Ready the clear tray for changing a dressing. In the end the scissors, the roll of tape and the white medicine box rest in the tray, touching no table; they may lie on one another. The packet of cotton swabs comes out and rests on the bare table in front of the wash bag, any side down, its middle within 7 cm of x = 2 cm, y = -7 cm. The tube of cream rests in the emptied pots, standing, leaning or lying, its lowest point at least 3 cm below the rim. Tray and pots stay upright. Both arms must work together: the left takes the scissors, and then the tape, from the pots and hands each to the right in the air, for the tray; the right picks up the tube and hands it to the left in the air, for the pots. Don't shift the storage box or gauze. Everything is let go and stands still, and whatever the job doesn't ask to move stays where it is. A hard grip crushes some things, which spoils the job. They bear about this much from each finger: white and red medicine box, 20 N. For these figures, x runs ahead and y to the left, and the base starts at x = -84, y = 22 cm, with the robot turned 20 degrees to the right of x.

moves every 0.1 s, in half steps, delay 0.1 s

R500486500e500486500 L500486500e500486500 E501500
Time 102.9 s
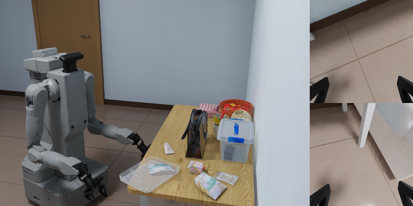C521 R419809651560561448443487419090e300780745 L501812769568563461441515421090e374780851 E500524

R501476502e499472498 L500470500e498472497
R500462503e499460498 L500456497e498460497
R500458503e497458500 L499450496e498458497
R501456502e499454498 L500448497e498456497
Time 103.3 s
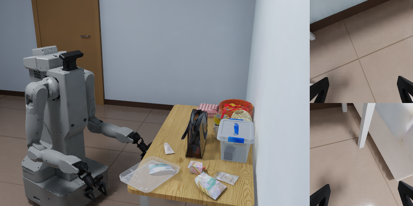C521 R419805651560561448443487419090e300776745 L500808769567563462441515421090e374776851 E500524

R501456502e499454498 L500448497e498454497
R501458502e499454498 L500448497e498454497
R501456502e497454500 L500446497e498454497
R500458503e497454500 L500448497e498454497
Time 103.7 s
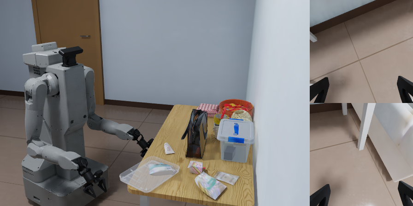C521 R419797651560561448443487419090e300769745 L500801769568563462441515421090e374769851 E500524

R500456503e498452501 L500448497e499454498
R501456502e500452500 L499450498e499454498
R501456502e499452498 L499450498e499454498
R501456502e499454498 L499450498e499454498
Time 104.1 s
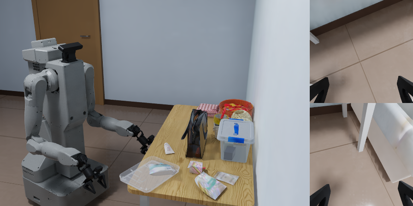C521 R419790651560561448443487419090e300762745 L500793769568563462441515421090e374761851 E500524

R501456502e499454498 L502450499e499454498
R500456503e498454501 L502450499e499454498
R500456503e498452501 L499452498e499454498
R501454502e500452500 L499452498e499454498
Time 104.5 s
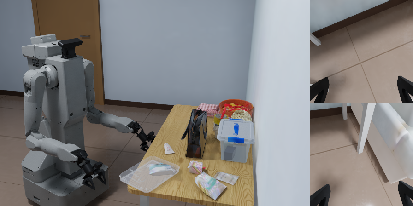C521 R419783651560561448443487419090e300755745 L500786769568563462441515421090e374754851 E500524

R501454502e499452498 L500452500e499454498
R501454502e499454498 L502452499e499454498
R500456500e499454498 L500452500e499454498
R500456500e500454500 L500452500e499454498
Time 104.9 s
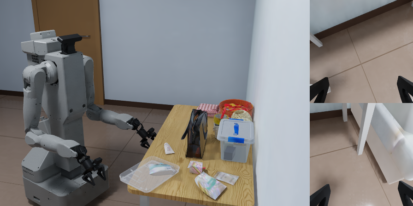C521 R419776651560561448443487419090e300747745 L500779769568563462441515421090e374747851 E500524

R501454502e500452500 L499452498e499454498
R500454503e498452501 L500452497e499452498
R501454502e500452500 L500452500e499454498
R501456502e499454498 L500452500e499454498
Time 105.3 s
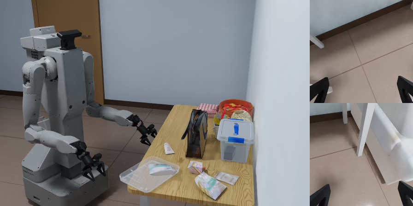C521 R419769651560561448443487419090e300741745 L500773769568563462441515421090e374741851 E500524

R501456502e499454498 L500452500e499454498
R500456503e497454500 L502452499e499454498
R498454501e498454501 L502450499e499454498
R500454500e500454500 L500452500e500454500
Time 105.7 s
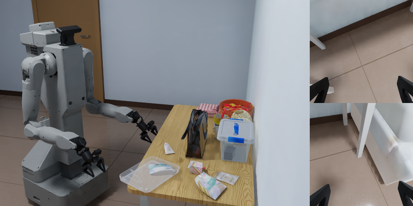C521 R419762651560561448443487419090e300734745 L500766769568563462441515421090e374734851 E500524

R501454502e500452500 L500452500e500452500
R501456502e499452498 L500452500e500452500
R501456502e499452498 L500452500e499454498
R500454500e500454500 L500454500e499454498
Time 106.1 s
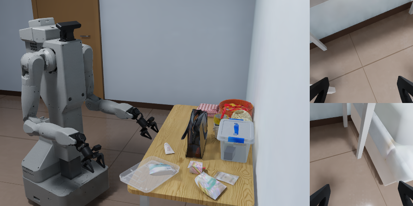C521 R419755651560561448443487419090e300727745 L500759769568563461441515421090e374727851 E500524

R500454500e500454500 L500454500e499454498
R500456503e498454501 L500452500e500454500
R501456502e497454500 L500452500e500454500
R501456502e499454498 L502452499e500454500
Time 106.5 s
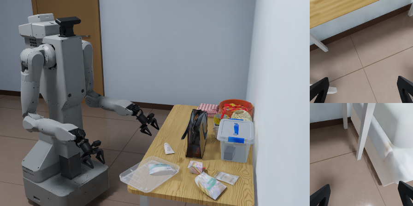C521 R419748651560561448443487419090e300720745 L500752769568563461441515421090e374720851 E500524

R500454500e499454498 L500454500e499454498
R501454502e500452500 L500454500e499454498
R501454502e500452500 L500454500e499452498
R501454502e498452501 L500454500e500452500
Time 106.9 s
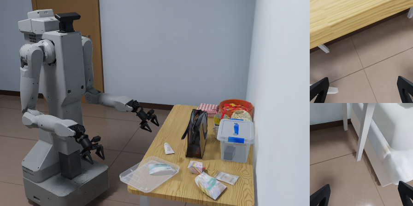C521 R419740651560561448443487419090e300713745 L501744769568563461441515421090e374712851 E500524

R498456501e497454500 L500454500e500454500
R500456503e497454500 L500454500e500454500
R500454500e500454500 L500454500e499454498
R500454500e500454500 L500454500e499454498
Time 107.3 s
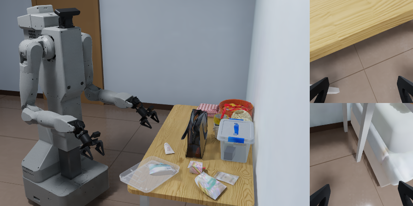C521 R419734651560561448443487419090e300706745 L500737769568563461441515421090e374706851 E500524

R500454500e500454500 L500454500e499454498
R500454500e499454498 L500454500e500454500
R501454502e499452498 L500454500e500452500
R501454502e500452500 L500454500e500452500
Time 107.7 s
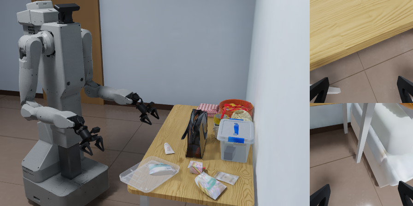C521 R419727651560561448443487419090e300699745 L500731769568563461441515421090e374699851 E500524

R500454500e500454500 L500454500e499454498
R500454500e500454500 L502454499e499454498
R500454500e499454498 L500454500e499454498
R500454500e499454498 L500454500e500454500
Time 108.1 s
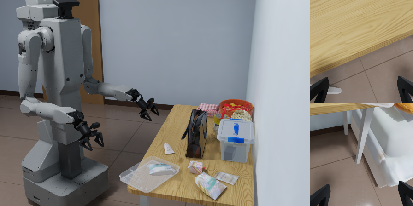C521 R419720651560561448443487419090e300692745 L501723769568563461441515421090e374691851 E500524

R500454500e500454500 L500454500e500454500
R500454500e500454500 L501454502e500454500
R501454502e498452501 L500454500e499452498
R500454500e500452500 L500454500e499452498
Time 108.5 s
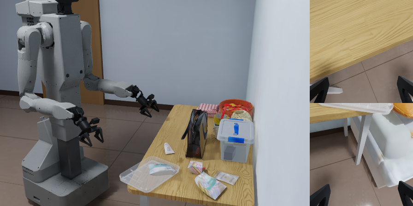C521 R419713651560561448443487419090e300686745 L501717769568563461441515421090e374686851 E500524

R498466501e498464501 L500466500e499466498
R498482501e498480501 L500480500e500480500
R500492500e499490498 L500492500e500490500
R500496500e499494498 L500496500e500494500
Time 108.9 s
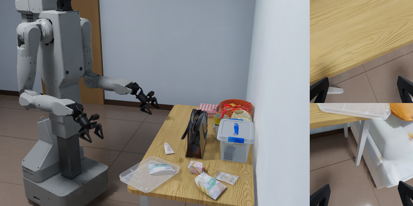C521 R419710651560560448443487419090e300682745 L501713769568563461441515421090e374682851 E500524

Re500494500 L500496500e499494498
Re500494500 L500496500e499494498
R501496502 L500496500
R500496500 L500496500
R500496500 L500496500
R500496500
L501496502
R500496500 L501496502
L500496500
R500496500 L500496500
R500496500 L500496500
R500496500 L500496500
R500496500 L500496500
R500496500 L500496500
R500496500 L500496500
R500488517502492499500 L506488501500508503500
R503478535502484496500 L513480501499518506500
R500466556503474493500 L525466507499528508500
R497462568503466493500 L540452516500532507500
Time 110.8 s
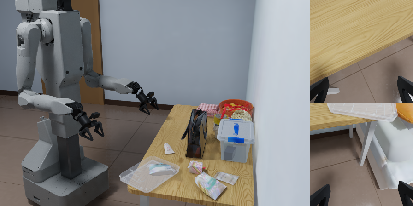C521 R420707657566560455451490413090e295681744 L500713768558566453431510428090e380680857 E500524

R496458574501464492500 L546444514499534506500
R494458571501464492500 L544446513500536507500
R496458574503464490500 L537454511500536510500
R497458576503464490500 L538456512500536510500
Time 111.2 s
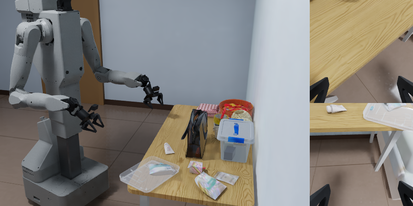C521 R421699673580556476475495403090e283679739 L505704769539569439415502448090e398674868 E500524

R496456574501464492500 L545452515499536508500
R497456576501464492500 L545448515499536506500
R499456574501464492466 L544448513500536507460
R499458574504464492466 L542448512499534508460
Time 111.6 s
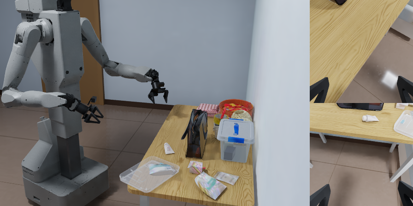C521 R421691689586550499500498400076e275676732 L511696771515570430404494473075e417663875 E500524

R500456576504464492480 L545448512499534508475
R500454573501464492500 L545446512499534508500
R500454576502464489500 L545446512497534510500
R500454573502464489500 L545446508496532508500
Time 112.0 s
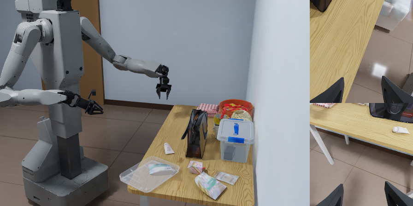C521 R421684706586545524526501403055e272673726 L516689772490569428401485498049e432653875 E500524

R502470540501480494500 L535460505497520502500
R502468540501478494500 L532458504498522504500
R501460560501470492500 L528456505497532510500
R501454575503464490500 L535460512498536511500
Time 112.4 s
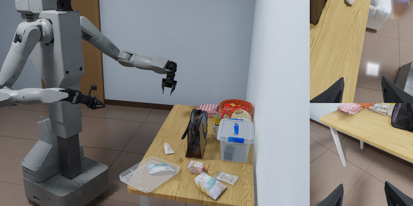C521 R421678719581539544547502412055e272671720 L520683774471566431404478519049e445644868 E500524

R504452571503466490500 L545444508497538510500e573430429
R504460554501474492500 L543440502496532508500e566430434
R502468538500480493500 L533450499496528508500e557436438
R501480519500490497500 L522464497496518505500e536456457
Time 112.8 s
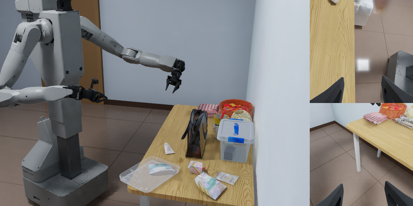C521 R421672729574535557561500421055e275671716 L525677776457564436410474535049e452637861 E500524

R499490506 L516474498498508501500e519474479
R500494500 L508482497
R498494501 L499494498
R500494500 L496502501
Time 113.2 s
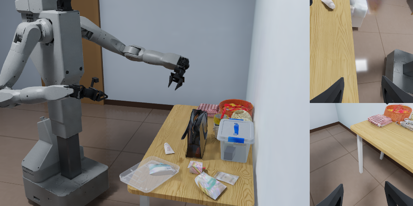C521 R421671730573534559562500422055e276671715 L528673775455563437411474537049e456633857 E500524

R500494500 L496500501
R500494500
R500496500
R500496500
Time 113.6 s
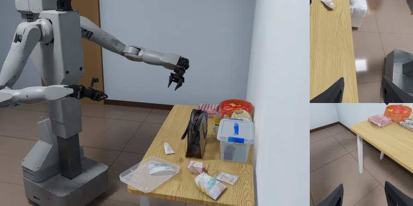C521 R421671730573534559562500422055e276671715 L528673775455563437411474538049e456633857 E500524

R500496500 L499496498
R500496500 L499496498
R500496500 L499496498
R500496500
R500496500
R500496500 B505499501
R500496500 B510498502
R500496500 L500496500 B514497503
R500496500 L501496502 B518495504
R500496500 L501496502 B519495504
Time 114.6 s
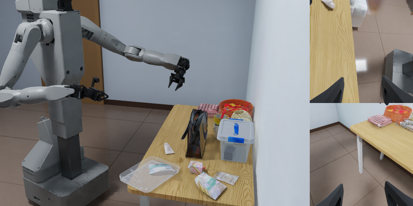C521 R423671729573534559563500422055e278671713 L530674774455563437411474537049e457633856 E500524

R500496500 L500494500 B519494504
R500496500 L502494499 B519494504
R500496500 L501496502 B519494504
R500496500 L500496500 B520494504
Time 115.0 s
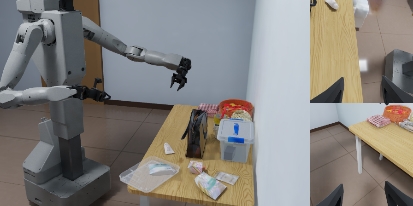C521 R428671726573534560563500423055e282671709 L533674772455563436411474537049e460633853 E500524

R500496500 L500496500 B520495504
R500496500 L502494499 B520495504
R500496500 L502494499 B520495504
R500496500 B519494504
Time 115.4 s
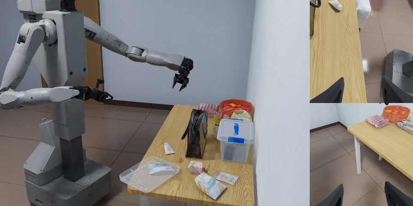C521 R431671723572534560564500423055e286671705 L537674770456563436410474536049e462633850 E500524

B519494504
R500496500 B519494504
R500496500 B519494504
R500496500 B519494503
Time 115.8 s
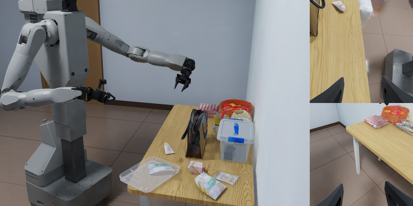C521 R435671720572534561565500424055e290671701 L540674768456563435410474535049e465633848 E500524

R500496500 B519494503
R500496500 B519494504
R500496500 B520495504
R500496500 B520495504
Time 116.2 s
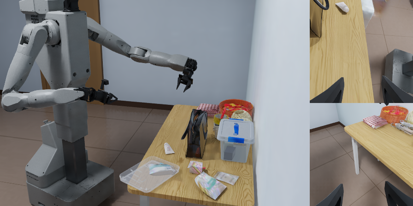C521 R439671717571534561565500424055e294671697 L543674766457563435410474534049e468633845 E500524

R500496500 B520495504
R500496500 B520494504
R500496500 B519494504
R500496500 B519494504
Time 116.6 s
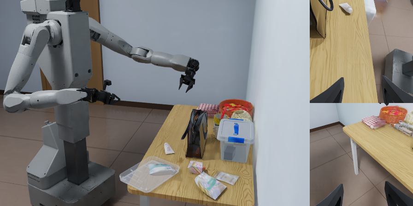C521 R443671715571534562566500425055e298671693 L547674764457563435410474534049e471633842 E500524

R500496500 B519494504
R500496500 B519494503
B519494504
R500496500 B519494504
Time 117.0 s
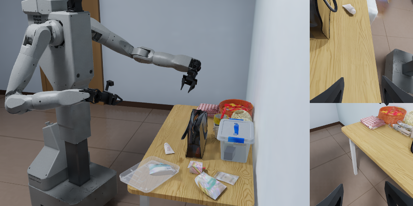C521 R447671712570534563567500425055e302671689 L550674762458563434409474533049e474633840 E500524

R500496500 B519495504
R500496500 B520495504
R500496500 B520495504
R500496500 B520494503
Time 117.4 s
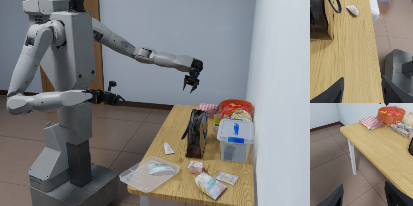C521 R451671709570534563567500426055e306671685 L554674760459563434409474532049e477633837 E500524

R500496500 B520494503
R500496500 B519494504
R500496500 B519494504
R500496500 B519494504
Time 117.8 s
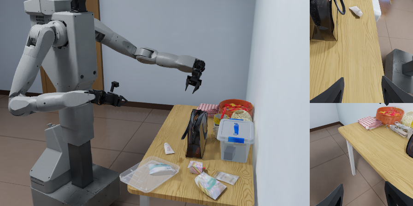C521 R455671706569534564568500426055e310671681 L557674758459563434409474531049e480633835 E500524

R500496500 B519494504
R500496500 B519494504
R500496500 B519494504
R500496500 B519495504
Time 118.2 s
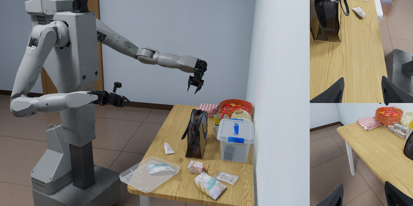C521 R458671704568534564568500427055e314671677 L561674757460563433409474531049e482633832 E500524

R500496500 B519495504
R500496500 B520495504
R500496500 B520494503
R500496500 B520494503
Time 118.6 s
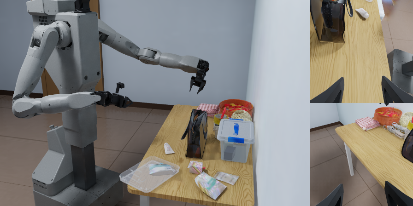C521 R463671701568534565569500428055e319671673 L564674755460563433408474530049e485633830 E500524

R500496500 B519494504
R500496500 B519494504
R500496500 B519494504
R500496500 B519494504
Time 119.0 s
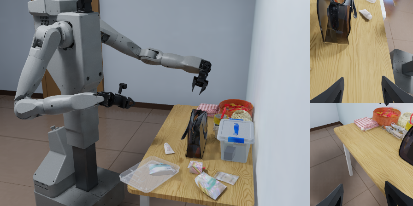C521 R467671698567534565570500428055e323671669 L568674753461563433408474529049e489633827 E500524

R500496500 B519494504
R500496500 B519494504
R500496500 B519494504
R500496500 B520494504
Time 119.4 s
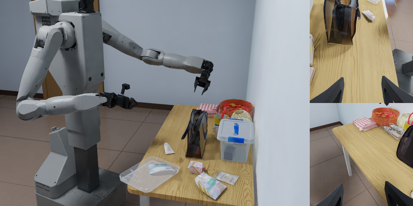C521 R470671696567534566570500429055e327671665 L572674751461563432408474528049e491633825 E500524

R500496500 B520495504
L500496500 B520495504
R500496500 B519495504
R500496500 L500496500 B519494503
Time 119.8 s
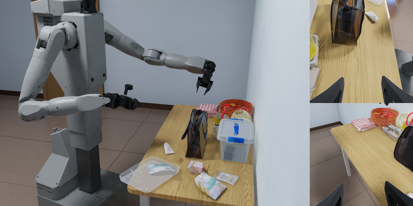C521 R475671693566534567571500429055e332671662 L575674750462563432408474528049e494633822 E500524

R500496500 L500496500 B519494503
R500496500 B519494504
R500496500 B519494504
R500496500 B519494504
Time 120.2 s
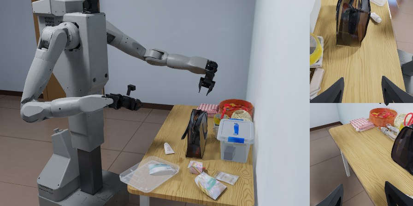C521 R479671691566534567571500430055e336671658 L579674748462563432407474527049e497633820 E500524

R500496500 L500496500 B519494504
R500496500 L500496500 B519494504
R500496500 L500496500 B520494504
R500496500 L500496500 B520494504
